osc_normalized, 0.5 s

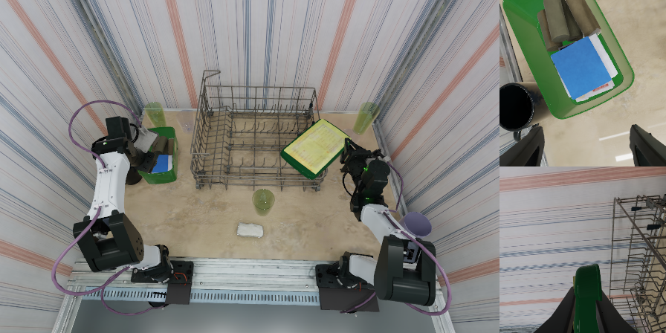R 383 -300 252, 98 17 -1, -2 9 -100, 12. L 329 379 203, 48 4 -88, -29 -94 -20, 60. Camera -165 10 952, 54 1 -84, 2 -100 0

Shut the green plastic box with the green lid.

[0.047, 0.220, 0.357, -0.170, 0.038, 0.134, 1.00, -0.156, -0.101, 0.110, 0.097, -0.258, -0.265, -0.31]
